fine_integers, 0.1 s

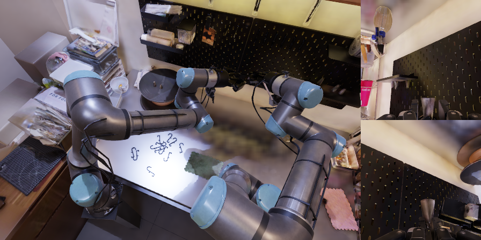R 483 -306 422, 82 31 -49, -36 93 0, 11. L 477 -277 399, 34 -89 -30, 94 35 0, 31. Camera -192 -24 1038, 56 3 -83, 6 -100 0
48304,-30644,42239,-3775,20519,2254,1129,47687,-27704,39940,11137,16108,-8185,3062

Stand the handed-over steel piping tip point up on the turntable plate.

48305,-30652,42237,-3769,20523,2253,15,47997,-28546,39636,11127,16076,-8193,3021
